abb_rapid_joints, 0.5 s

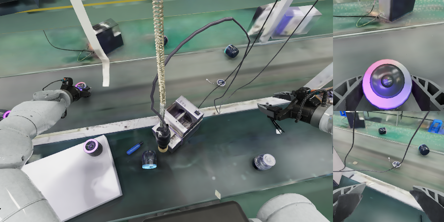R joints -128 -43 150 -120 36 51 51, 364 -412 194, 76 30 -57, 38 -93 2, 79. L joints 171 54 -116 -51 -127 -1 -16, 680 359 32, 76 -19 -63, -25 -97 0, 58. Camera 100 26 726, 48 -8 -88, -17 -99 0
T_ROB_R: MoveAbsJ [-127.6,-42.8,150.5,-119.9,35.6,51.0,50.8], vmax, fine, tool0;
T_ROB_R: g_MoveTo 78.8;
T_ROB_L: MoveAbsJ [171.1,53.8,-115.6,-51.3,-126.9,-1.2,-16.0], vmax, fine, tool0;
T_ROB_L: g_MoveTo 57.7;

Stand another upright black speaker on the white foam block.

T_ROB_L: MoveAbsJ [155.3,48.0,-107.7,-68.6,-115.8,-1.8,-13.4], vmax, fine, tool0;
T_ROB_L: g_MoveTo 16.8;
